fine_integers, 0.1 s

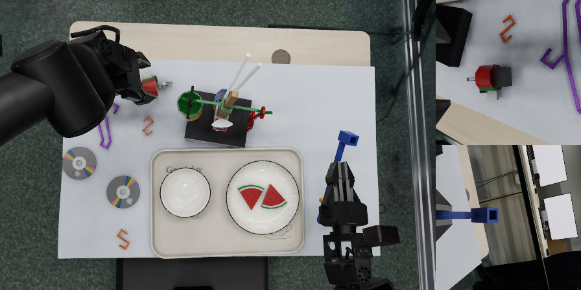R 290 -306 141, 97 -4 -25, -9 -98 -18, 10. L 478 111 120, 4 -38 -92, 99 16 -3, 64. Camera 298 16 867, 6 -8 -100, 1 -100 8
29049,-30567,14071,-24029,2742,-18598,1004,47766,11134,11955,18242,21655,-3942,6445

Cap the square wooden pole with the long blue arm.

27969,-26213,17284,-21342,3595,-19280,0,48054,12672,8851,17600,22424,-3235,6420
